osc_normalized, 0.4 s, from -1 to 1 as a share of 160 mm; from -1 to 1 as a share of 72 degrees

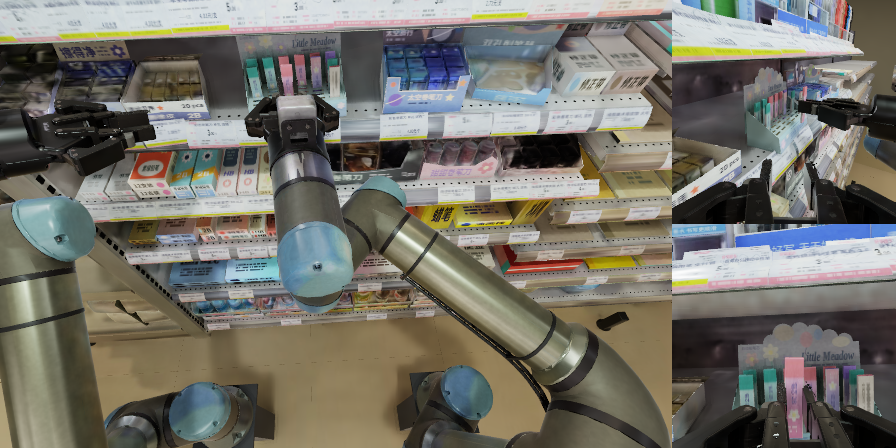R 365 43 1319, 99 11 1, 11 -99 -5, 16. L 297 246 1318, 48 -84 -26, -87 -50 0, 30. Camera -92 -3 1625, 56 -3 -83, -6 -100 -1

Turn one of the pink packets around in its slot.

[0.238, 0.010, -0.024, 0.080, -0.073, 0.006, 0.99, 0.000, 0.000, 0.000, 0.000, 0.000, 0.000, 0.31]
